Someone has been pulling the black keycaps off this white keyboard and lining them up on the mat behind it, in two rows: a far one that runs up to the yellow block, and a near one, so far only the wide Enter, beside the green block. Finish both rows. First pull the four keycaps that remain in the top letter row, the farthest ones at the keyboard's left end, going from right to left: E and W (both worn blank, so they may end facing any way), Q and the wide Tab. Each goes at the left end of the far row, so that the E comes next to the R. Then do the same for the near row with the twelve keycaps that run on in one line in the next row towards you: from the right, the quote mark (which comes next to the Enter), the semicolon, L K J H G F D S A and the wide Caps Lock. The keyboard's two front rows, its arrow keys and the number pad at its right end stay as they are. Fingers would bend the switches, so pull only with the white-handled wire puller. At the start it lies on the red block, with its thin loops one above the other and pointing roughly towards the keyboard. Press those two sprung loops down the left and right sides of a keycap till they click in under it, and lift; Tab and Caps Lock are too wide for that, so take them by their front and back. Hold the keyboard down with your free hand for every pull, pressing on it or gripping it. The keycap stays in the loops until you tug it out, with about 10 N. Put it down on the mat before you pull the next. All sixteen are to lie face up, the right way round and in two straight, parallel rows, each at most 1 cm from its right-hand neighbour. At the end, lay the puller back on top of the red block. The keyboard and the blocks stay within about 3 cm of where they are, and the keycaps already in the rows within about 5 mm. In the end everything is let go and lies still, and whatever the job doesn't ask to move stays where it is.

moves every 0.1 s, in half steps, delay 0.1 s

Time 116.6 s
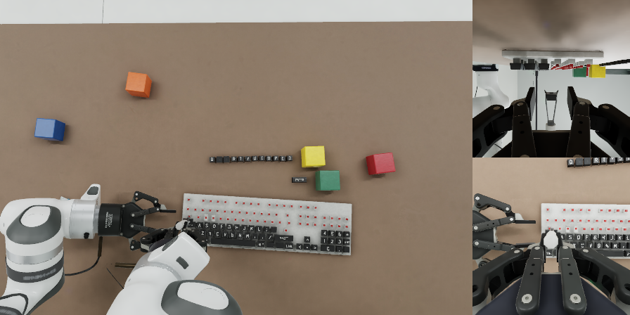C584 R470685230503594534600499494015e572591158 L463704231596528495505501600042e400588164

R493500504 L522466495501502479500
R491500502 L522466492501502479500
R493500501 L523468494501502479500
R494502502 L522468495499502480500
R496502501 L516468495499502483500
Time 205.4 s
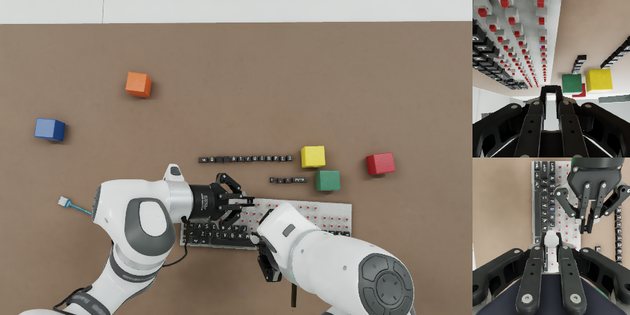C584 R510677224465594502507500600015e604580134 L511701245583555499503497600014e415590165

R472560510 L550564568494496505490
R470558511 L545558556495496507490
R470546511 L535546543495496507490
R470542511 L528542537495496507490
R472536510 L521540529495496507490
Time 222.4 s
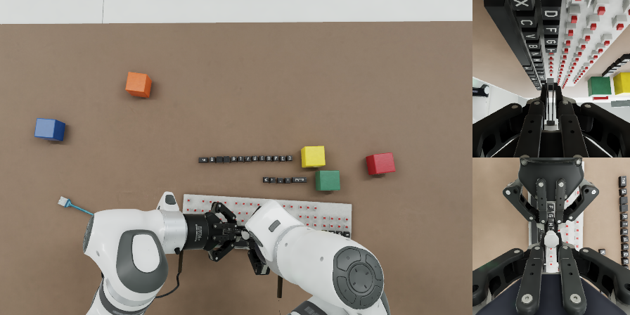C584 R506684225465594502506500600015e600580139 L506700224582557494507500600013e412584151

R501418502 L500530503
R500422503 L482532507
R501432502 L468532508
R509458498 L461520532
R512480496 L462506552504498502490
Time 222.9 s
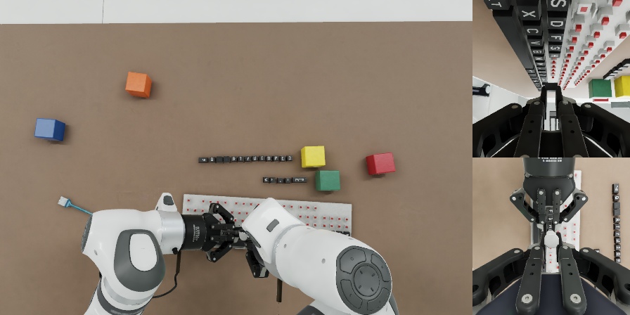C584 R504676226465594502506501600015e601580137 L504702224582557494506502600013e412584151

R513492494 L481502575
R511494494 L503502593504498499490
R508496494 L523506598
R501510494 L544522601500498500490
R493524495 L555536602
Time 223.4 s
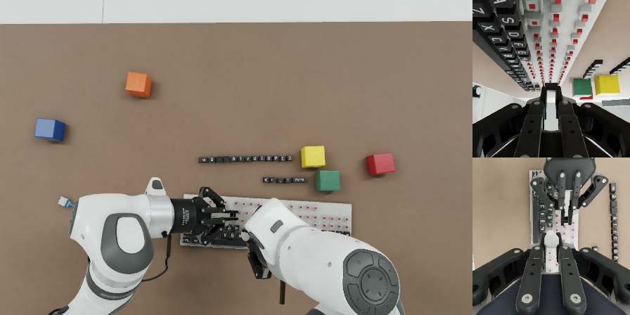C584 R506674225465594502507500600015e602580136 L501700236582557497504499600013e411586157

R487534497 L559544601498496501490
R480548504 L565554592
R475556507 L563558578500496503490
R470560511 L562558563
R469558512 L557552551501496504490
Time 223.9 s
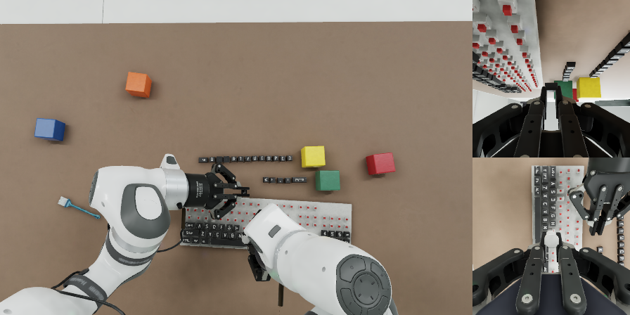C584 R506680224466594502507500600015e601580137 L508705249583556498502500600013e414592170

R469544512 L546542540
R470538511 L538538531501496504490
R472534510 L531536526501496504490
R474532509 L528536521501494504490
R475532507 L528538521503494503490
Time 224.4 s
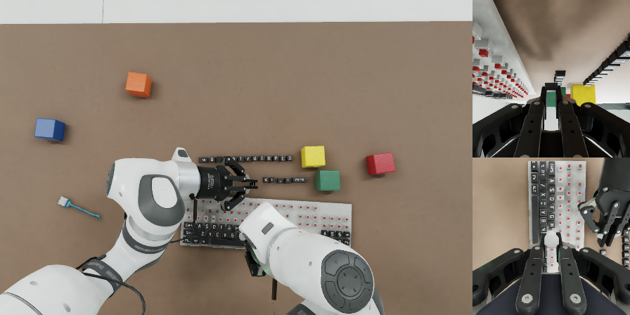C584 R504686224467594503507500600015e598581139 L512709252583556498502501600013e416596175

R475532507 L529536520501494502490
R475526507 L526532520
R477520506 L525526521
R478516508 L524522519
R478514508 L522518518
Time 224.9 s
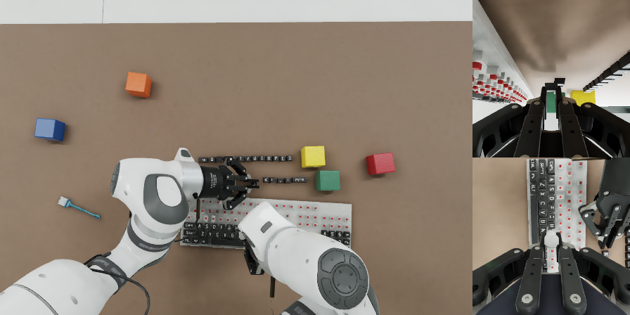C584 R504688224467594503508500600015e597581141 L513712253582557498501501600013e417597177

R478514508 L522524518504496502490
R478514508 L521530516504496502490
R479514506 L520528515
R485512504 L516522513
R490506503 L513516513
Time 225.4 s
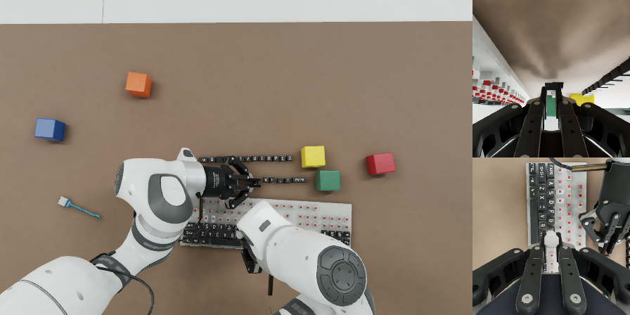C584 R502690225465594503507500600015e596581142 L514714253582557499500502600013e418598179

R494498505 L511514514
R497492505 L510512512
R500492503 L512512511
R501496502 L510512510
L509510505
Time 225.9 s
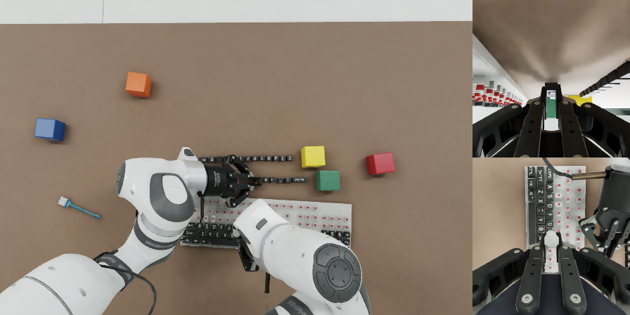C584 R501690226465593503507500600015e595581143 L515715254582557500499501600013e418599179

R503500497 L505506503
R502500496
R502500496
R502500496 L496502498
L496502498
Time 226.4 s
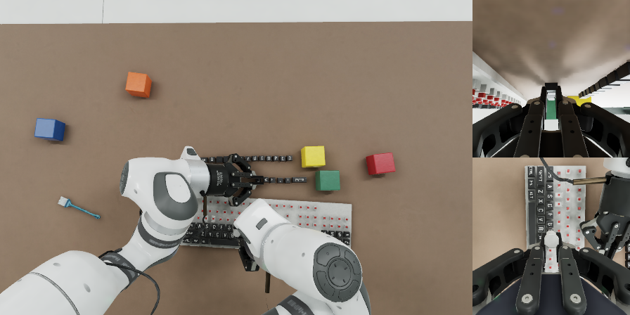C584 R501690226465594503507500600015e595581143 L516715255582557501500500600013e419600180

L496502498
L496502498
L496502498
L496502498
L496502498
L496502498
L496500498500500500515
L496498498500500500515
L496494498500500500515
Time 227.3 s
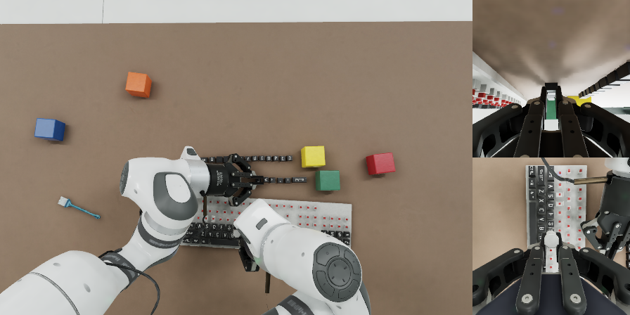C584 R501690225465594502507500600015e595581143 L516715255582557501499500600017e419600180

L497490497499500498507
R502502499 L502476496
R502506499 L502464496
R502510499 L481442487499502498500
R502512499 L463422476499504498500
R502512499 L463424476
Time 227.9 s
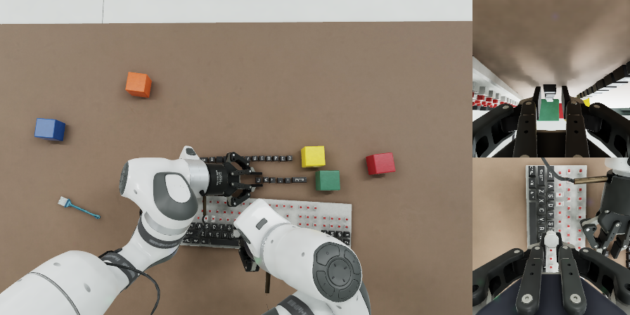C584 R501690225465594502507500600015e595581143 L515714256582558502499498600028e418599179

R502512499 L442430454496506498500
R502512499 L427440436494508499500
R502512499 L413446421493508501500
R501512502 L429454432494508502500
R500508503 L428460424496508501500
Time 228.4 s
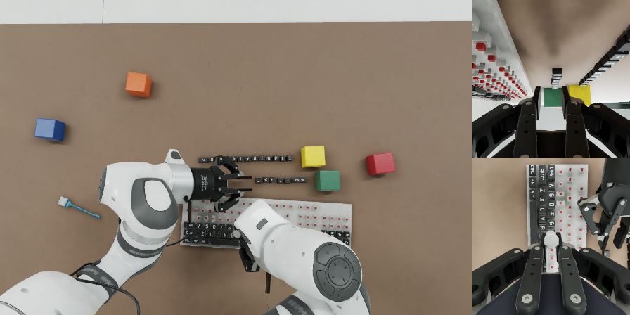C584 R501691225465594502507501600015e595581143 L506707251582557501499499600028e414593171

R498506504 L427464417497508500500
R498502504 L421468410497510500500
L435470424499508498500
L444472425499508498500
L454476424499508498500
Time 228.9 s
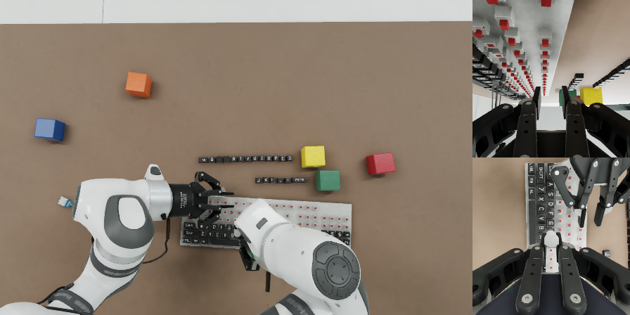C584 R501692225465594502507500600015e595581143 L496707242582558499502500600028e411588163

L459480425499508498500
L463480432500506497500
L468478441499506496500
L475472456501504494500
R499502498 L485474463501504494500
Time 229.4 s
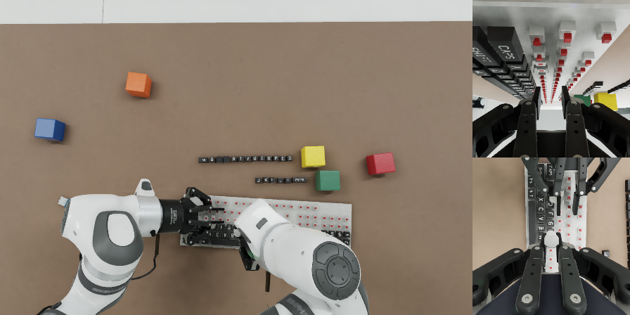C584 R501692225465594502507500600015e595581143 L490709232580559496505500600028e410586157

R500504500 L492476468499502493500
R500506500 L496480467499502493500
R500506500 L499482467499504493500
R500506500 L501482466499504496500
R498508501 L503482466499504496500
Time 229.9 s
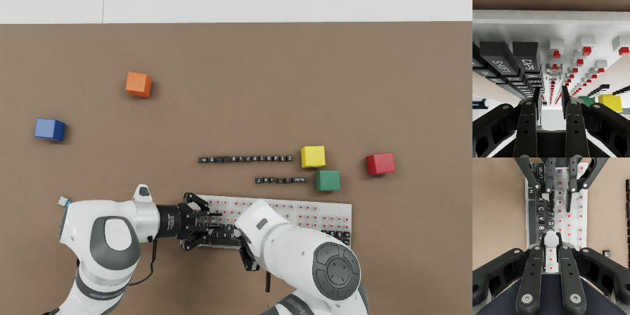C584 R502692225465594502507500600015e595581143 L489710229581559496505500600028e410585156

R498506501 L503482469499504496500
R498506501 L503482469
R498504501 L500482472
L500482474
L498480476
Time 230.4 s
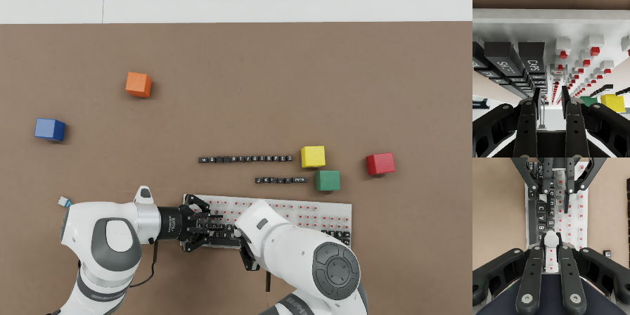C584 R502693225465594502507500600015e594581144 L490710228581559496506500600028e410585155

L498480476
L498480478
L499482486
L498486491
L500490500
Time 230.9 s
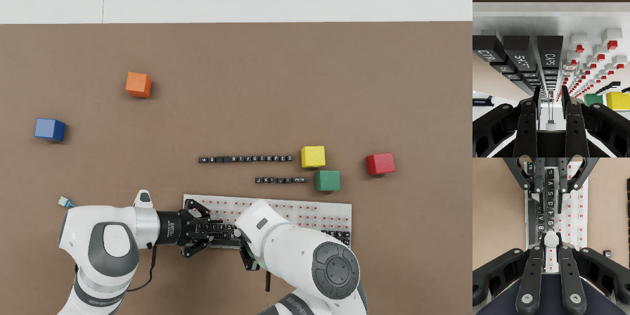C584 R502693225465594503507500600015e594581144 L490708225581558494507500600028e410585153

L501494504
L502500506
L502502506
L501502504
L501502504
L501502504
L501502504
L501502504
L501502504
L501502504
R500508500 L501508504
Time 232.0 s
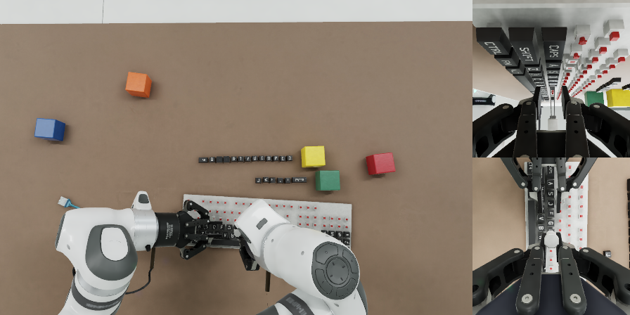C584 R501693225465594503507500600015e594581144 L490707225582558494507499600028e409584151

R500516500 L502514506
R503524500 L501518504
R504530499 L501520504
R507530499 L502518506
R507526499 L501518507
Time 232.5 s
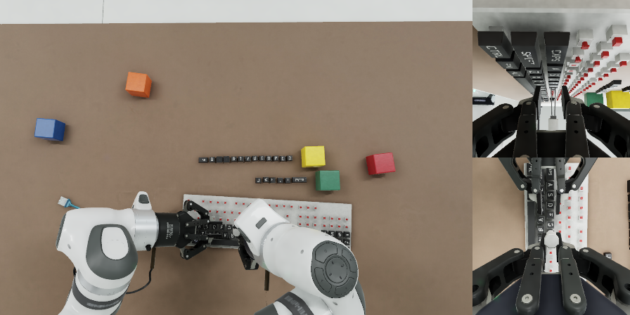C584 R501694225464593502507500600015e594582144 L490708224582557494507501600028e409584152

R506516498 L502518509
R506506498 L502520509
R507506496 L502520509
R505502496 L502518509
R505496496 L502516512
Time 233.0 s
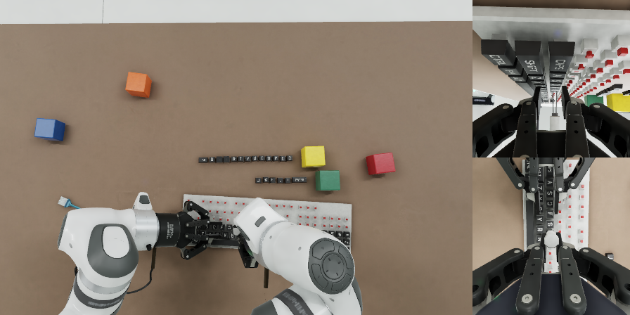C584 R501696226465593502507500600015e593582145 L489710224582557494506502600028e410585153

R505496496 L502514512506502501500
R505496496 L502512512506502501500
R505496496 L500512510
R505496496 L499514508
R505496496 L498514504
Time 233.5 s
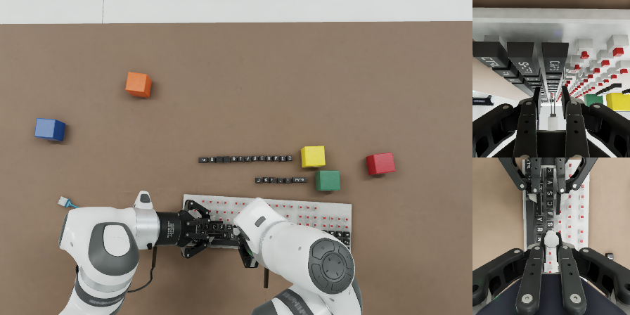C584 R501696226465593502507500600015e593582145 L490710225582557494507500600028e410585154

R505496496 L497514503
R505496496 L496514498
R505496496 L496514498
R505496496 L496514498
R505496496 L496514498
R505496496 L496514498
R505496496 L496514498
R503496497 L496514498
R502496499 L496514498
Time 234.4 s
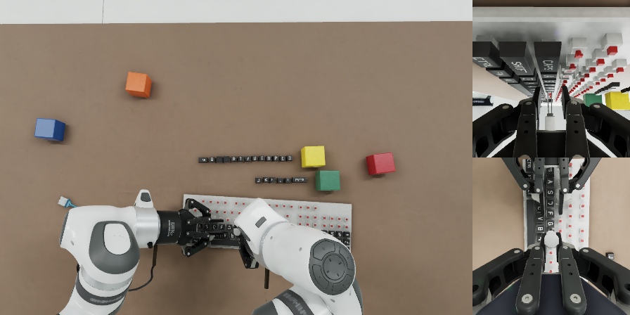C584 R501696225465593502507500600015e593582145 L490710226582557495507500600028e410585155

L496514498
L496514498
L496514498
L496514498
L496514498
L496514498
L496514498
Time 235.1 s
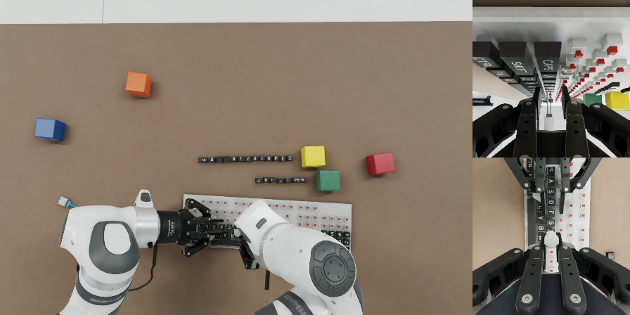C584 R501696225465594502507500600015e593582144 L490710226582557495507500600028e410585155

R501476502 L496514498
R501454502 L496514498
R500444503 L496514498
R497436503 L496514498
R500446503 L496514498
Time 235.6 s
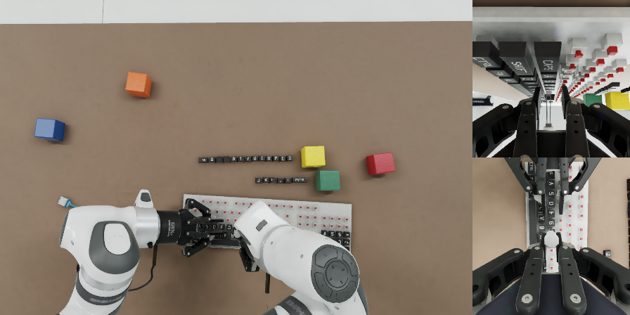C584 R501690225465593503507499600015e595581142 L490710226582557495507500600028e410585155

R501462504 L496514498
R501482504 L496492498
R501494507 L496470498
R498502507 L506452498500500503514
R499504508 L516436495498500501514
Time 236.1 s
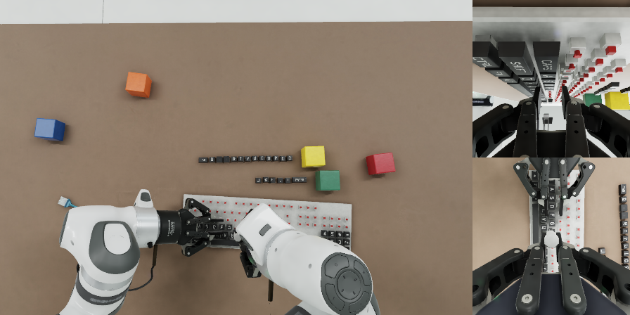C584 R502684224464593503507499600015e598581139 L490709226582557495507499600029e410585154

R496504508 L515440490498500501513
R496504508 L527444483
R496504508 L532450476
R496504508 L537454475
R495506507 L535458477
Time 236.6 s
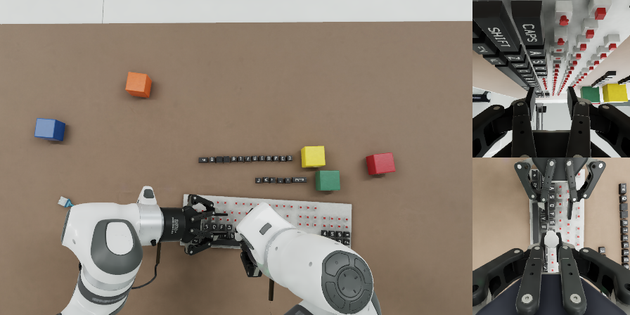C584 R502684224464593503507500600015e598581140 L495705228583556495507498600042e410585154

R494508505 L531460478
R494508505 L528462480
R495506504 L526466481
R498502504 L526466484
L527468483
